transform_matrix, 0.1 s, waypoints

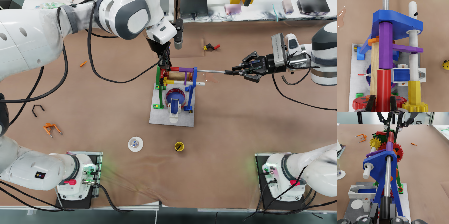R 379 -238 322, 9 87 -48, 100 -9 3, 16. L 408 44 314, -17 -24 -96, -98 8 15, 18. Camera -10 28 930, 33 2 -94, 0 -100 -3
right matrix: 0.018 0.996 0.089 0.379 0.483 -0.087 0.871 -0.238 0.876 0.027 -0.482 0.322; gripper: 0.016
left matrix: -0.044 -0.985 -0.168 0.408 -0.968 0.084 -0.236 0.044 0.247 0.153 -0.957 0.314; gripper: 0.018

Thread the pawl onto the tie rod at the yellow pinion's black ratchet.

right matrix: 0.025 0.995 0.092 0.381 0.482 -0.092 0.871 -0.228 0.876 0.023 -0.482 0.322; gripper: 0.000
left matrix: -0.042 -0.985 -0.169 0.408 -0.968 0.082 -0.237 0.043 0.248 0.153 -0.957 0.315; gripper: 0.000
